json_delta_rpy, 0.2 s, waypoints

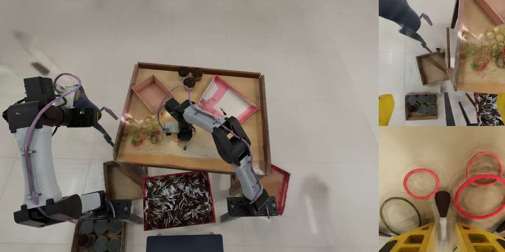R 329 -28 12, 0 -1 -100, 100 -4 0, 18. L 272 346 306, 47 -3 -88, -1 -100 2, 94. Camera -107 -20 970, 46 -3 -89, -2 -100 2

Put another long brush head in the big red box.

{"right": {"position": {"x": -2.6, "y": -1.3, "z": -5.9}, "rotation": {"roll": -0.3, "pitch": 0.8, "yaw": -0.2}, "grip": 0.00}, "left": {"position": {"x": 0.0, "y": 0.0, "z": 0.1}}}
